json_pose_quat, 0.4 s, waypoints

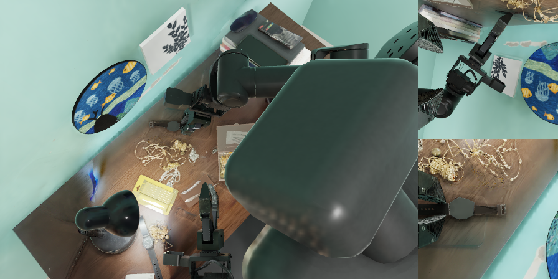R 402 -108 18, 33 26 -91, 58 -81 -3, 18. L 196 9 180, 66 -74 10, 10 22 97, 54. Camera 117 103 1018, 18 -22 -96, -77 -64 0
{"right": {"position": [0.402, -0.108, 0.018], "rotation": [0.077, -0.931, -0.295, -0.201], "gripper": 0.018}, "left": {"position": [0.196, 0.009, 0.180], "rotation": [0.718, 0.597, 0.307, 0.185], "gripper": 0.054}}

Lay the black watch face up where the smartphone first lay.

{"right": {"position": [0.405, -0.109, 0.014], "rotation": [0.071, -0.928, -0.301, -0.206], "gripper": 0.000}, "left": {"rotation": [0.717, 0.597, 0.307, 0.185], "gripper": 0.055}}
